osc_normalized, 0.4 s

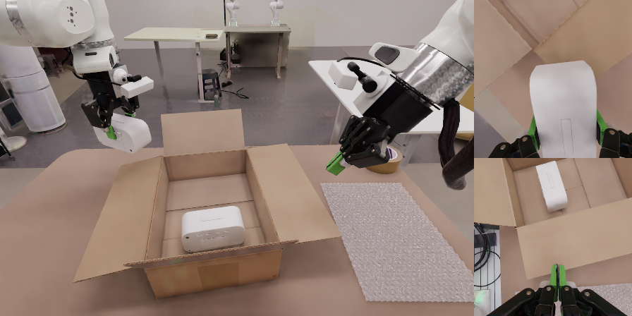R 366 -223 221, 5 50 -87, 99 -11 0, 0. L 570 261 192, 0 -1 -100, -90 43 0, 61. Camera 4 -42 501, 81 1 -58, 0 -100 -1

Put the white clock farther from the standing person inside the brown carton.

[0.000, 0.000, 0.000, 0.000, 0.000, 0.000, 0.99, -0.170, -0.618, 0.027, 0.004, -0.002, 0.340, 0.51]
